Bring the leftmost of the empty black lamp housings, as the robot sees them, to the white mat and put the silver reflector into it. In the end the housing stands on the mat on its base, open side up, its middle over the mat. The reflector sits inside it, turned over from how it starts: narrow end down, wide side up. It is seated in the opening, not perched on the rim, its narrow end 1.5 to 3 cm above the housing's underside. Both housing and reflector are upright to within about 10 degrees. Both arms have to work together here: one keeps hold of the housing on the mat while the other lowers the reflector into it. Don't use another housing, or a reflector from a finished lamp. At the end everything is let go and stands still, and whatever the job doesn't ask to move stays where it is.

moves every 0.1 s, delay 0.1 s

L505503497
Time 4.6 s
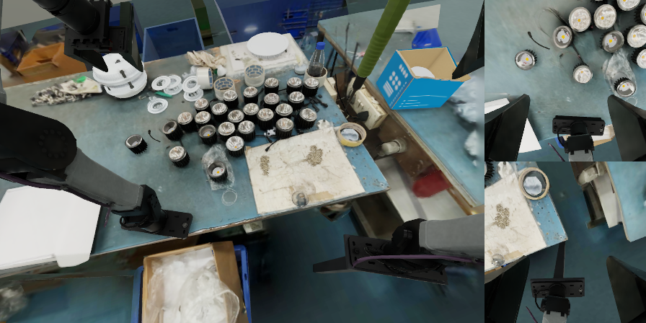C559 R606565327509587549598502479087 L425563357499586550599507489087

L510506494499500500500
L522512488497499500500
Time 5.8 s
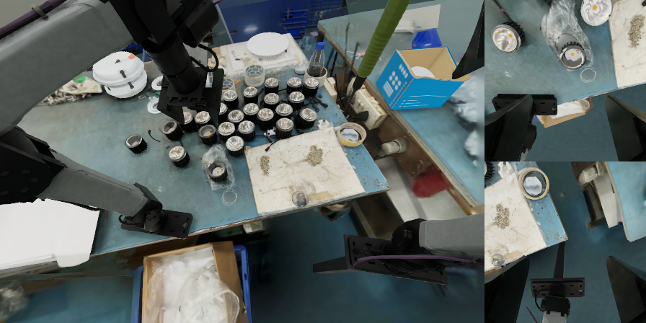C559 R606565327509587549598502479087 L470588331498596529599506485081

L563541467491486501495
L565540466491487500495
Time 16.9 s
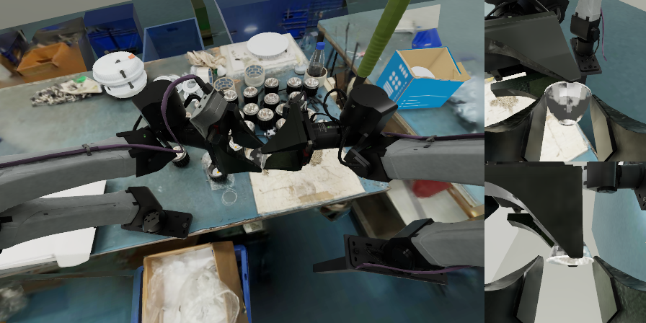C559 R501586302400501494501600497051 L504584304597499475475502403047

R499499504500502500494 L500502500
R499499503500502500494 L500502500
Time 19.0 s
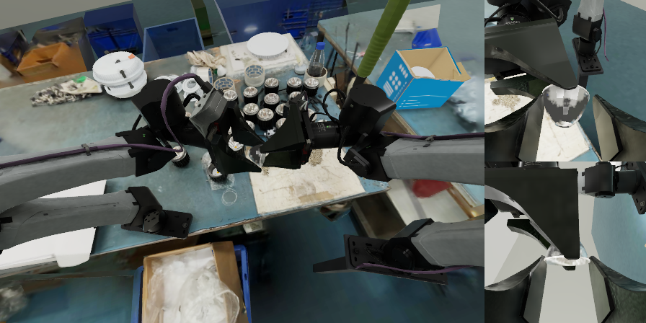C559 R501586304400501498502600496047 L504584305597499477477502403061

R513502489499496500500 L475504517500495502518
R519504488497497497500 L465508528499491504512
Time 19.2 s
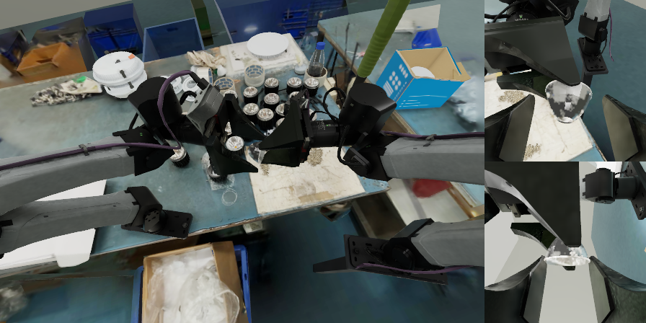C559 R501586305400501500501600497047 L502583308598499481481502402081

R525506485494497495500 L460512535499488505500
R530511484490499491500 L454517547498482507500
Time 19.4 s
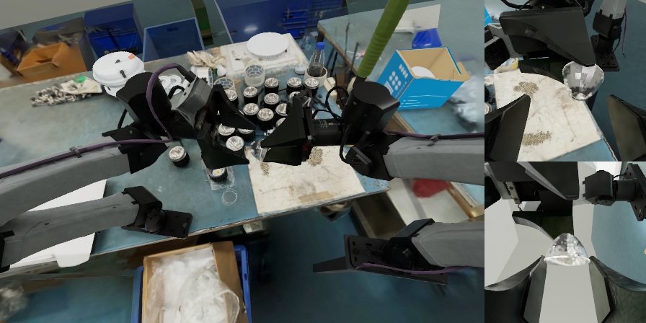C559 R502585306400502503502600497047 L496583315600500491491503400086

R532519483485500488500 L453518552498479507500
R532527484478502484500 L448517553499476507500
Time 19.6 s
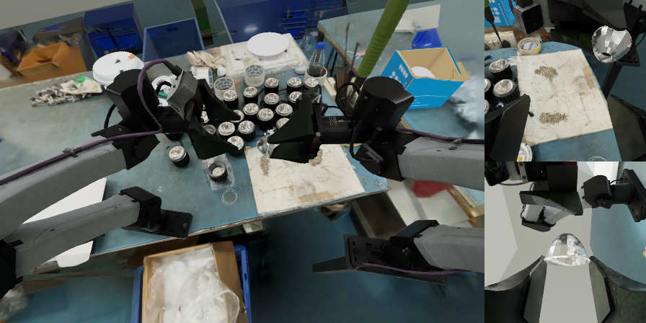C559 R506584307400505508505600495047 L488586326600503506506501400087

R530531485473504481500 L446514553500475507500
R528531487470505480500 L441516549499474507500
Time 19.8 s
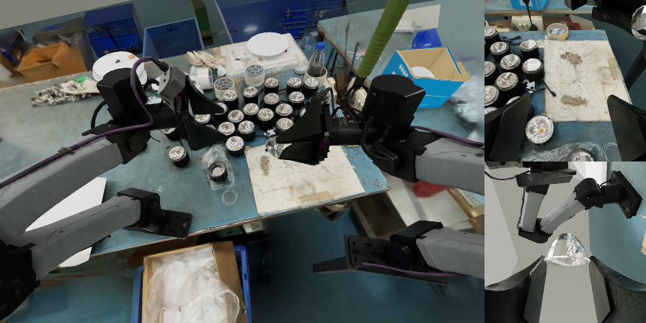C559 R511587307402513512512598486047 L479589336597507524524502403087

R527527491471507480500 L437518546498473507500
R527526492471509480500 L432523540496472507500
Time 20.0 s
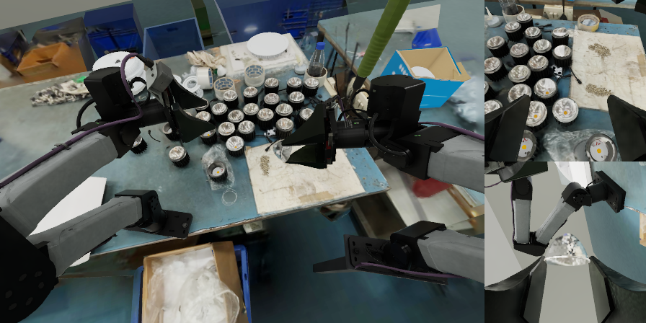C559 R515590308405525516521594473047 L469591345591510540540503409087

R527526491470510480500 L427524536496471507500
R527524490470511480500 L423525528496471506500
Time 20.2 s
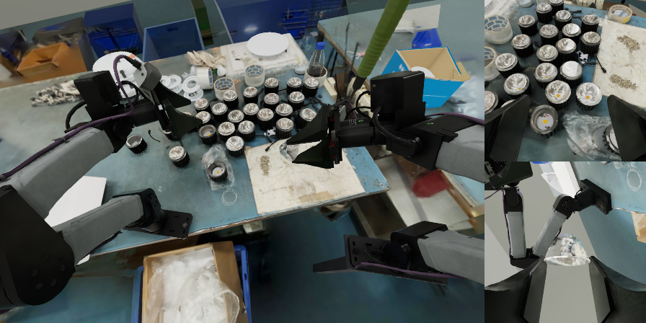C559 R519594309409538519528587460047 L457595352582515555556501417087

R526522491470511481500 L421525522497471506500
R526523491469512481500 L420526513497471506500
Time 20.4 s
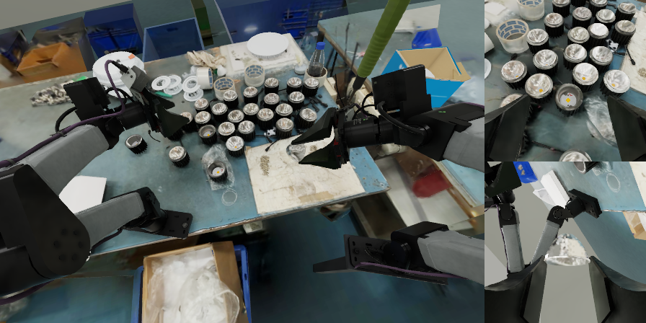C559 R523596310416550521534579448047 L443600357570520569570500429087

R525525491468513481500 L420529507496471505500
R525525491468513481500 L421532497495472504500
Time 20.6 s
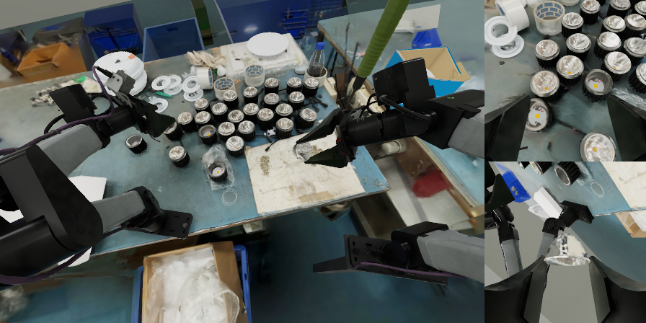C559 R527599312424561521537568437047 L429603359555523580582502443087

R525523492468514482500 L423536490494472503500
R525521493468516483500 L432538486495475503500
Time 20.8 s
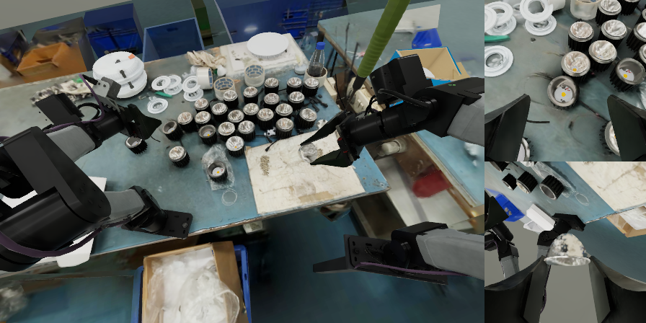C559 R531602313433572518540556427047 L415608359539527588591501459087

R525520492468518483500 L439537485496478504500
R523519491468518484500 L453532488498484504500
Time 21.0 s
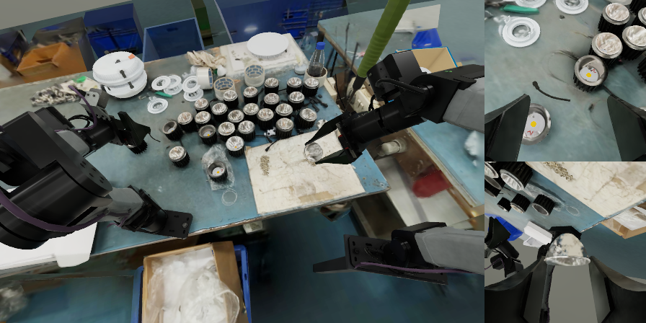C559 R535605314443581515539543419047 L404614356525531592596499474087

R522518491469518484500 L463526491500488505500
R519515490471516487500 L478518495502494505500
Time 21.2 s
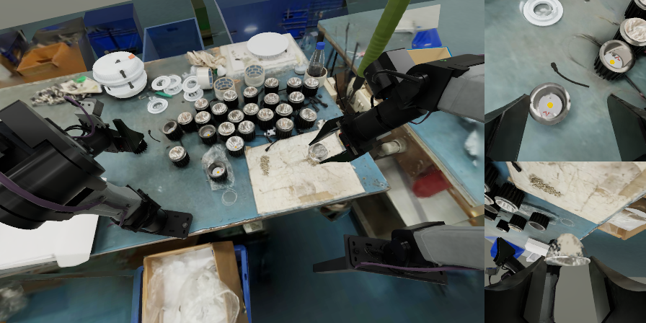C559 R538607315450586511537533413047 L398618354517534592598499482087

R516512488474515489500 L488513498502498504500
R511509486478513493500 L495505500503500504500
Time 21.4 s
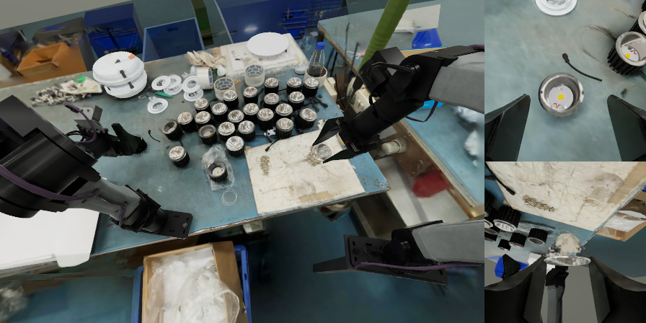C559 R542610316461592504532518407047 L393623353511536593599500488087

R508506485482511496500 L498502500503501503500
R504503484485508499500 L500501499503501502500
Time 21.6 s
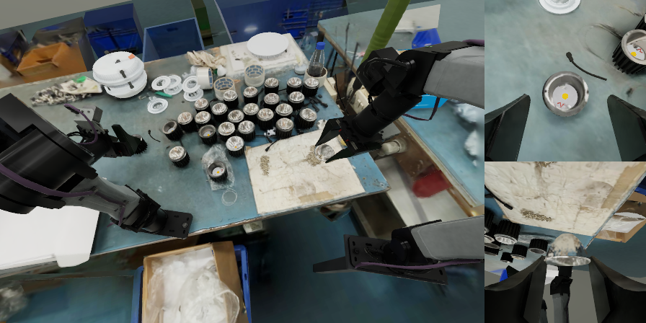C559 R544611317466594500528510405047 L392623353510535593599501488087

R501501485487506501500 L501502499
R498500486489505503500 L502502499
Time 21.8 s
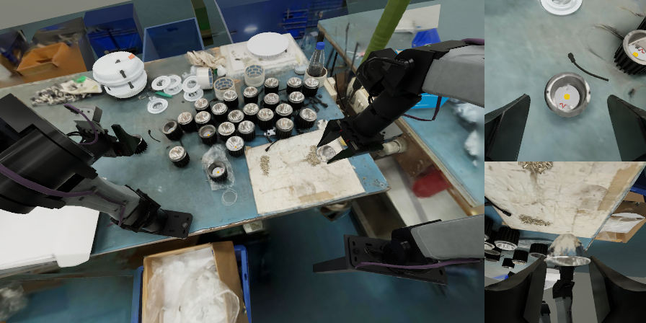C559 R545612316469595499526507404047 L391623353510535593599503489087

R497500486490504504500 L503503499
R496500486490504504500 L503502499
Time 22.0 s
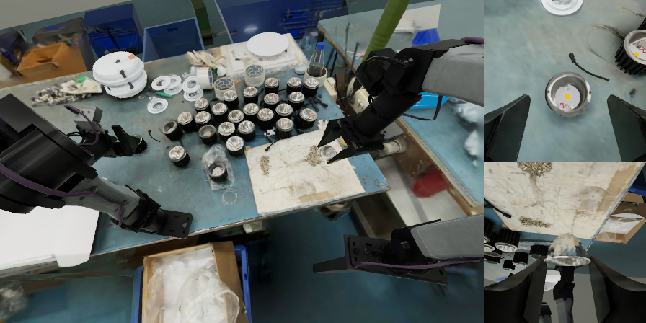C559 R545612316470595498526506404047 L391623353509535593599503489087

R496500486490504505500 L502500500
R496500487491504504500 L502498500
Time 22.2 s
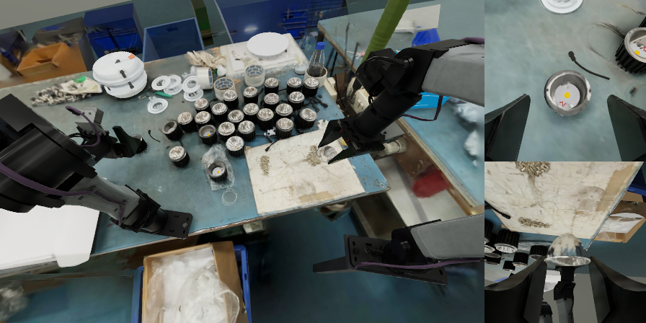C559 R545612316470595497525505403047 L391624353509535593599503489087

R496499490493502504500 L503498501
R495499492495501504500 L503499500
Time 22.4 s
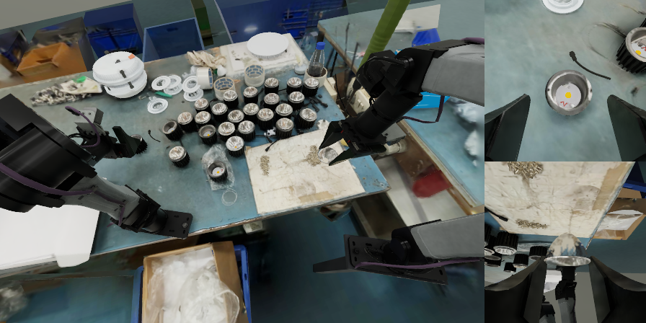C559 R545612315470595494523502403047 L391624353509534594599504489087

R496500494497500503500 L503499500
R497500497 L503500500
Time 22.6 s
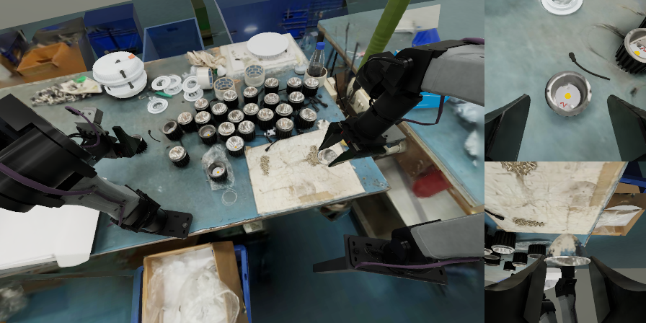C559 R545612314468594492522500402047 L391624353510533594599504488087

R499501498
R500501498
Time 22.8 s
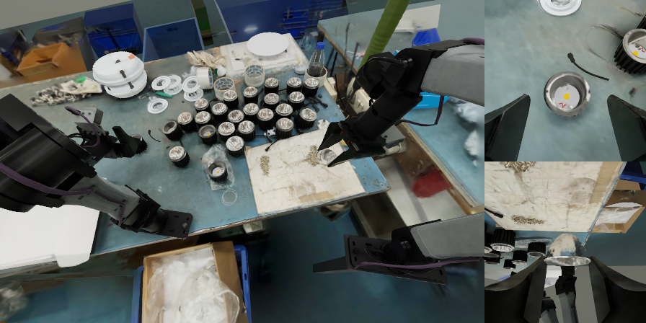C559 R544611313467594492522499402047 L392624353510533594599504488087

R500502498
R500502499
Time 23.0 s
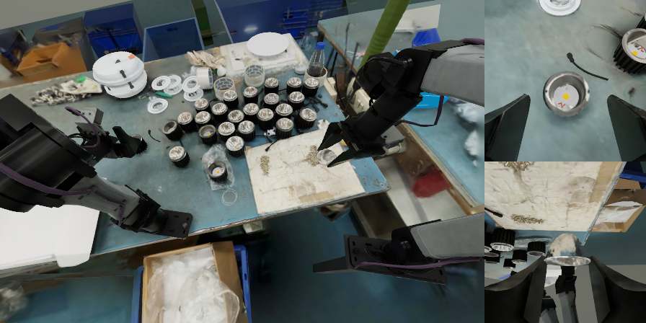C559 R544611313466594491522499402047 L392624353511533594599503488087

R501501499
hold
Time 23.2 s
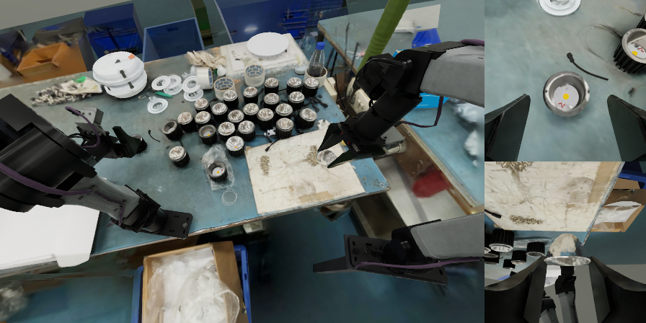C559 R544612313466594491522498402047 L392624353511533594599503488087

hold
L500504502
L499509504
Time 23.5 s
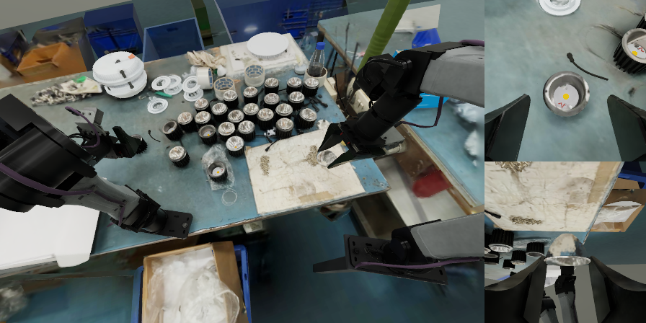C559 R544612313466594491522498402047 L392624353511533594599503488087

L499519509
L499526513
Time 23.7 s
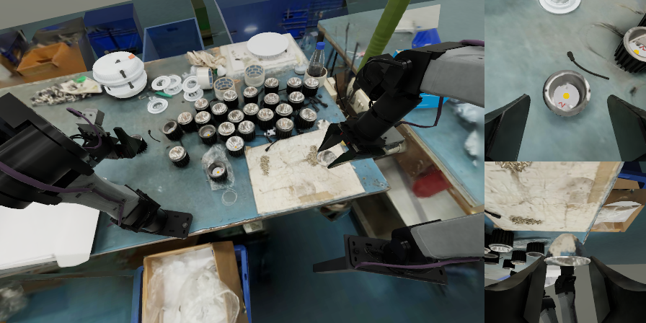C559 R544612313466594491522498402047 L392626353511533594599503488087

L499526516
L494522517501498503500
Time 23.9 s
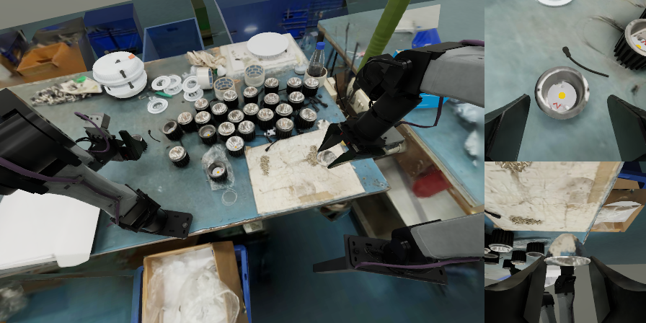C559 R544612313466594491522498402047 L394632354514534593599500485087

L490511515502496505500
L489505512502496505500
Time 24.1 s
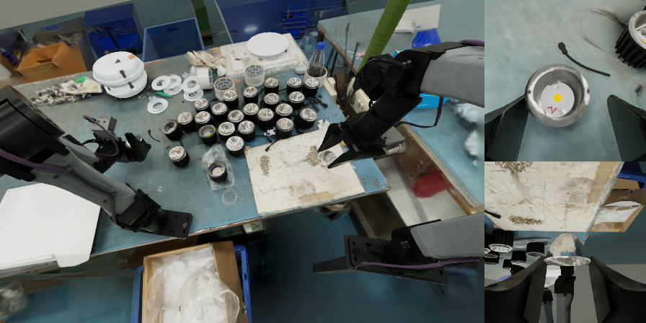C559 R544612313466594491522498402047 L395636356515534593599499485087

L490500508502496505491
L492500505500496503491
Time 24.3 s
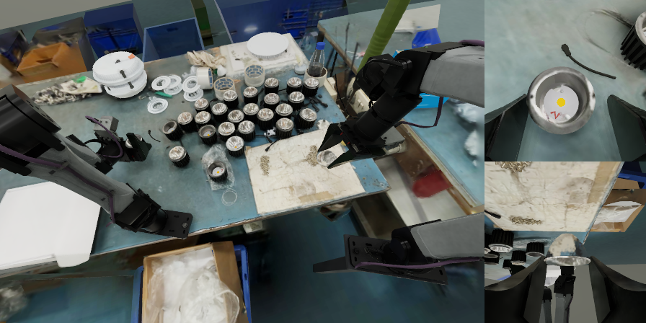C559 R544612313466594491522498402047 L394637357514533593599501485085

L494501503499496502494
L495502503499497501500
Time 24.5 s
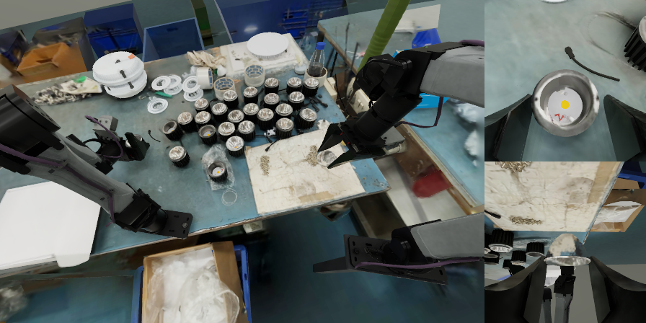C559 R544612313466594491522498402047 L393636358513532594599503485078

L496502502499497501500
L496502502498497500500
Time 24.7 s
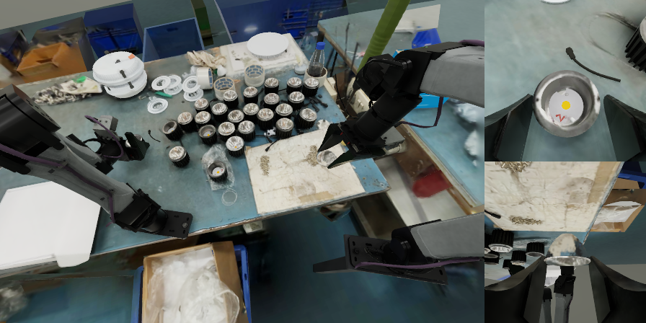C559 R544612313466594491522498402047 L393636358513532594599503486078

L497502501498497500469
L497502501499498500469
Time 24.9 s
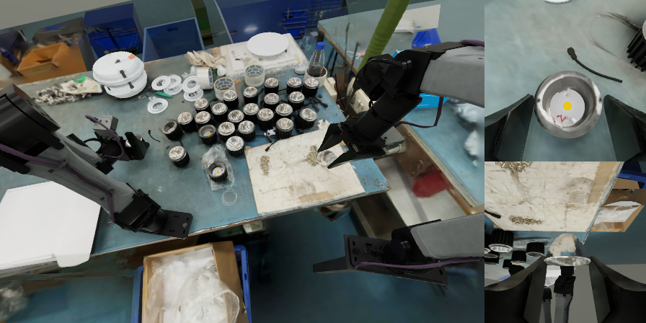C559 R544612313466594491522498402047 L393636358512533594599503487072

L498501500499499500482
L498500500499499500487
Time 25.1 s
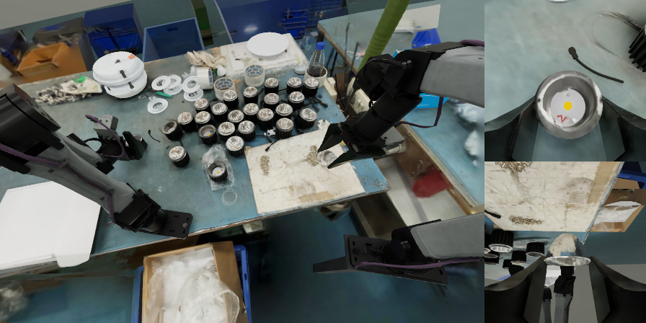C559 R544612313466594491522498402047 L392636358511533594599503487061

L499500500499499500487
L499501500499499500487
L499495499
L499489498
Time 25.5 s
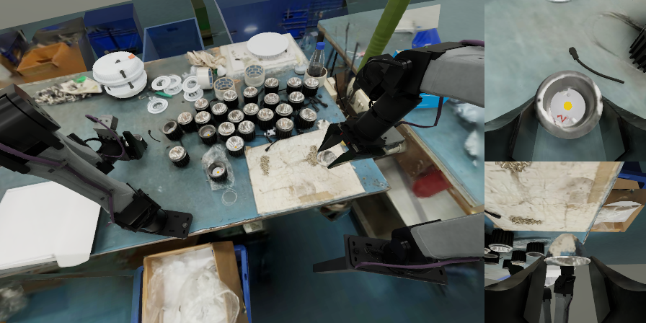C559 R544612313466594491522498402047 L392636359511533594599503488061

L503475499500501500490
L509462502501503500490
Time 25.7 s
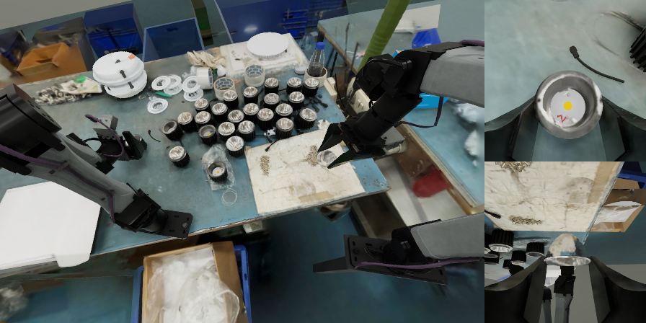C559 R544612313466594491522498402047 L392636358510535593599503489061

L524452511502508501490
L537449519501512500490
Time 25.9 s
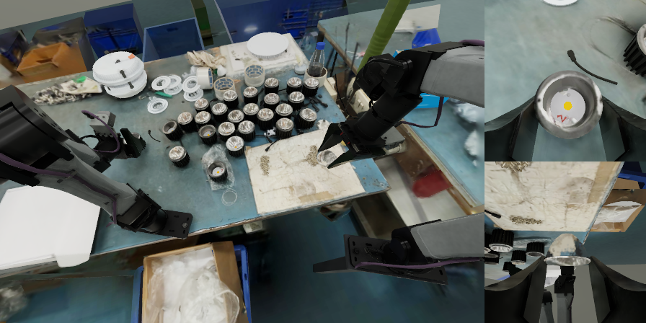C559 R544612313466594491522498402047 L394631358510534593599504488061

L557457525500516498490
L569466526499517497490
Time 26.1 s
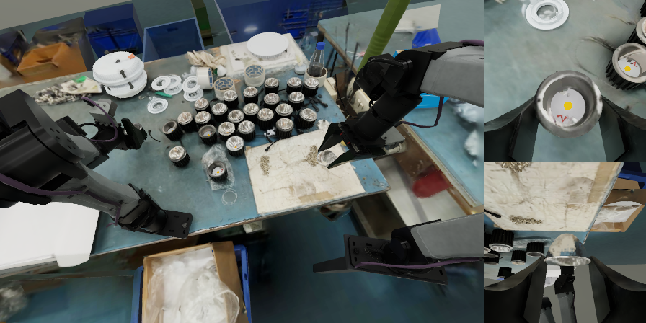C559 R544612313466594491522498402047 L400622362516533593598507480058

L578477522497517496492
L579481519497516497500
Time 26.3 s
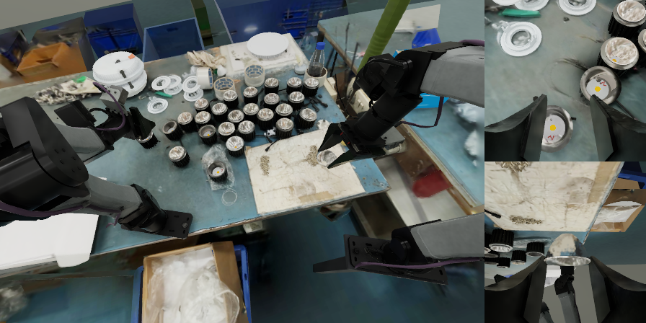C559 R544612313466594491522498402047 L413618367528533590595506468048

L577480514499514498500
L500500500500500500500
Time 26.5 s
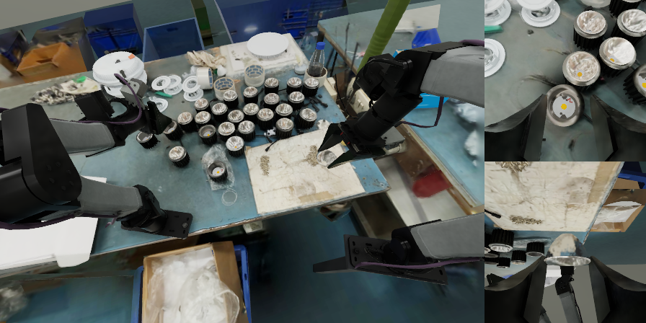C559 R544612313466594491522498402047 L428617369539535585590504457048

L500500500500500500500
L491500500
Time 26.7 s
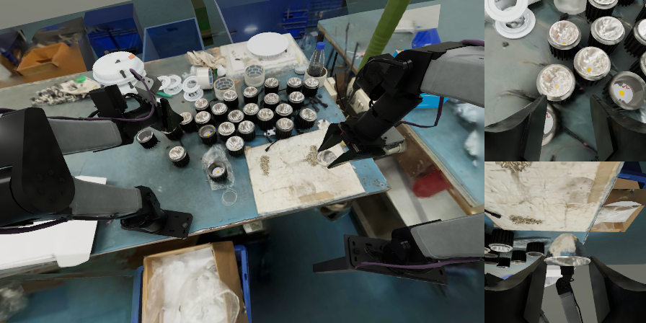C559 R544612313466594491522499402047 L431617370540536584590503456048

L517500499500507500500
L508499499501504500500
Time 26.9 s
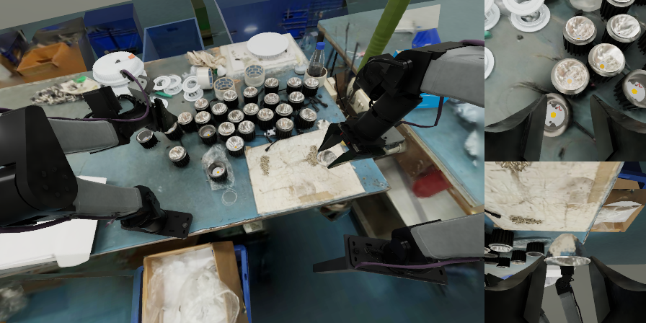C559 R544612313466594491522499402047 L430617370540536584590503456048

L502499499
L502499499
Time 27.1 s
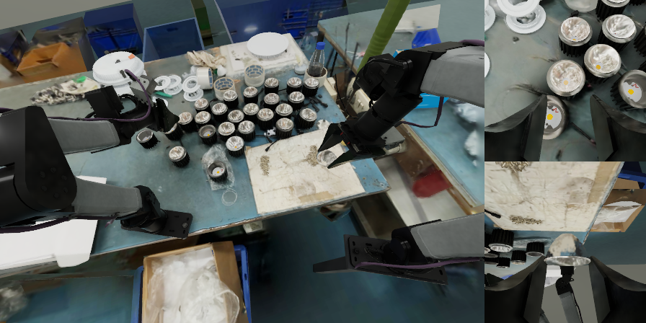C559 R544612313466594491522499402047 L431617370540536584590503456048

L497496498
L492493497501500500500
L480489492501498500540
L468485488502496500540
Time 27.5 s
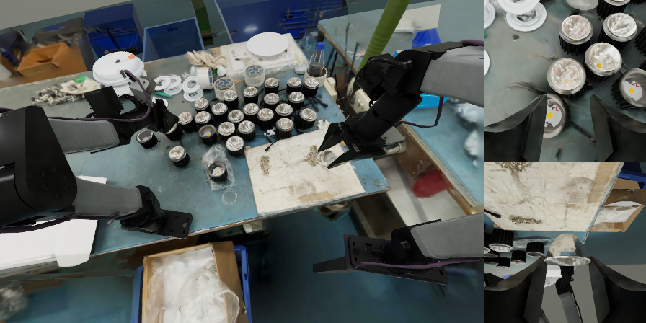C559 R544612313466594491522499402047 L430617369539537584590502457056

L454483482504494500524
L447485477505493501500
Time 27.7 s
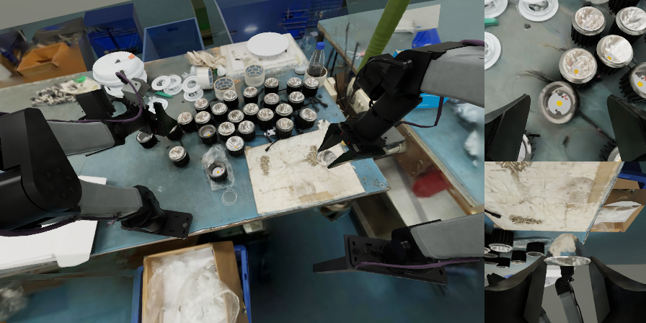C559 R544612313466594491522499402047 L423617367534538586593501463086

L449495474505494501500
L455503474505496501500
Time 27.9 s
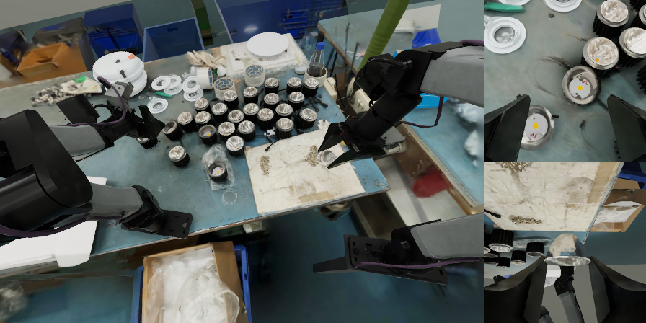C559 R544612313466594491522499402047 L412617363526537589596501472087

L469509478505500501500
L480516481504502500500
